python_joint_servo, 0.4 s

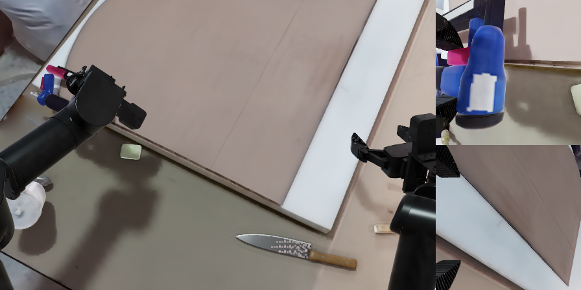R joints -18 -17 -9 -114 11 73 43, 579 -328 154, 76 22 -61, 27 -96 -2, 105. L joints -85 40 -104 -68 -31 22 -77, 603 425 113, 18 55 -82, -95 30 -1, 60. Camera 155 15 1042, 37 3 -93, 9 -100 0
right.servo_j([-0.316, -0.302, -0.151, -1.991, 0.191, 1.268, 0.742])
right.gripper.move(0.105)
left.servo_j([-1.476, 0.694, -1.819, -1.187, -0.533, 0.385, -1.349])
left.gripper.move(0.060)

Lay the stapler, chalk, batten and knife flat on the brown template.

left.servo_j([-1.494, 0.616, -1.829, -1.163, -0.551, 0.276, -1.295])
left.gripper.move(0.045)
